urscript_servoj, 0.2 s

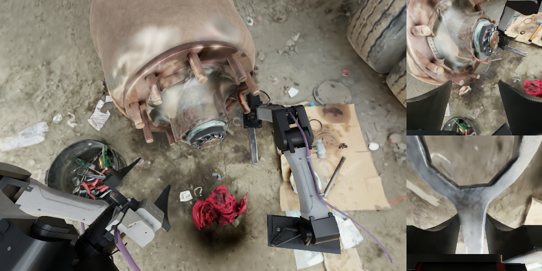R joints 16 171 114 -18 5 10, 475 -178 67, 27 0 -96, 9 -100 3, 42. L joints -110 52 66 -70 -72 -26, 103 132 633, 84 -48 -25, -54 -70 -47, 87. Camera 58 -1 1042, 33 7 -94, 9 -99 -4
servoj([0.2828, 2.9809, 1.9832, -0.3116, 0.0788, 0.1815]) # right
rq_move(133) # right
servoj([-1.9125, 0.9101, 1.1496, -1.2292, -1.2631, -0.4599]) # left
rq_move(1) # left

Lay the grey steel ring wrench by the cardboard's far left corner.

servoj([0.2788, 3.0752, 2.1342, -0.4019, 0.0249, 0.1397]) # right
rq_move(255) # right
